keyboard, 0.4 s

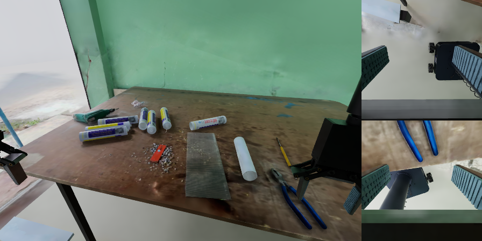R 336 350 242, -3 99 -11, 92 -1 -38, 84. L -433 303 270, 2 100 1, 100 -2 0, 84. Base. Head 0 26. Camera 443, 0 46 89, 100 1 0

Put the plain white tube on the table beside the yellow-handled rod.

B 20 -5 1.6
